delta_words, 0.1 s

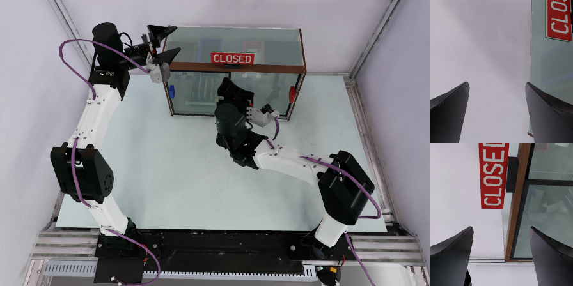R 28 644 572, 23 3 97, 7 100 -4, 60. L -124 538 660, 93 1 37, 8 97 -21, 61. Camera 955, -2 86 51, 100 2 0

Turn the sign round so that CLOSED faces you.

R right 12 up 20 near 12 tipaway 3 cw 1 tipleft 5 open 1 L right 0 open 1
